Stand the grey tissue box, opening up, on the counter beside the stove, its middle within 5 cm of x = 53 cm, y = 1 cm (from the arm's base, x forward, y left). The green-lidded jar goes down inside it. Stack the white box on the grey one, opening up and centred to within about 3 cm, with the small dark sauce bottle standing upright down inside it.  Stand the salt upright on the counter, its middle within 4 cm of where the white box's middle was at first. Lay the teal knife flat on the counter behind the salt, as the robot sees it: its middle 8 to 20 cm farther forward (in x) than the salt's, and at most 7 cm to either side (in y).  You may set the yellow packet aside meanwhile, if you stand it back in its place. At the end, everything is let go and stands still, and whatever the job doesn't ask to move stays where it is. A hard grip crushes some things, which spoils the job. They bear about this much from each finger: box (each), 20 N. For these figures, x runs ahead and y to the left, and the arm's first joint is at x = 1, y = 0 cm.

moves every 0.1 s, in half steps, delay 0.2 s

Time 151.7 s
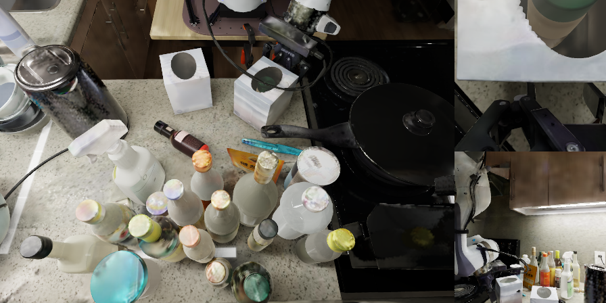C563 R538639376477594473424500565050e525487455

R515434585493546493500
R484416601490566493500
R460404605489578491500
R437402600487586489500
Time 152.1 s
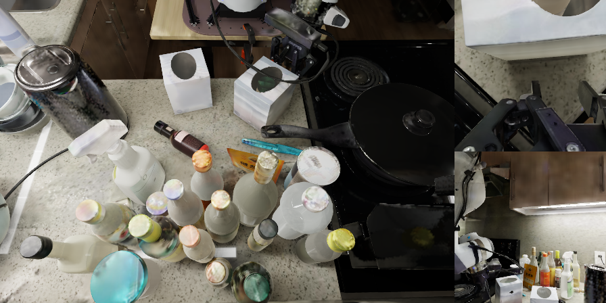C563 R542633384477595477440505580046e523484465

R423404592486588488500
R415412576486590488500
R408420564486590488500
R401428537486592488500
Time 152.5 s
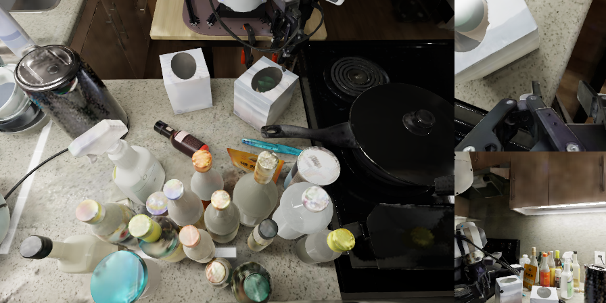C563 R534621394475595483479511597046e518481482

R398434516488592487500
R399442494487592485500
R399448476488592487500
R400452461489592488500
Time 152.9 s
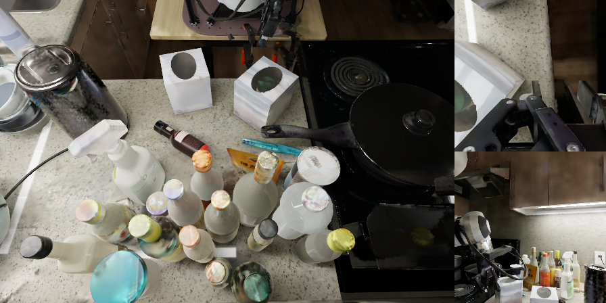C563 R522614395477596488518517597046e515481493

R402456453491592487500
R399464445491592487500
R395474440493592487500
R393492437496592488500
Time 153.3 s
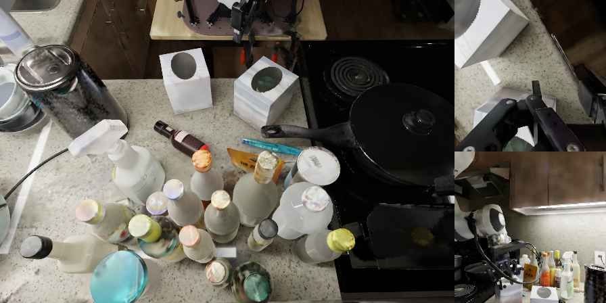C563 R509606388481598490559519578046e514481493

R390508434496592488500
R402532440499582488500
R415548448501570487500
R444542464501548492500
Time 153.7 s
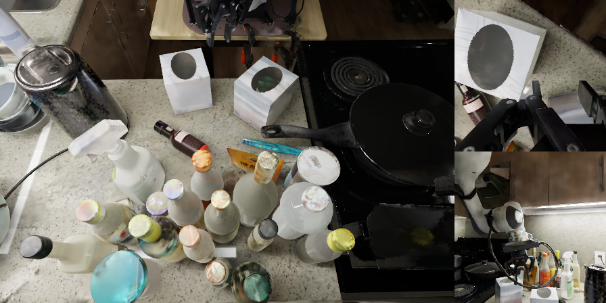C563 R493606378487599494590515541046e514481483

R466530477502528496500
R482514488503516500500
R491504494501510502500
R492498499501508502500
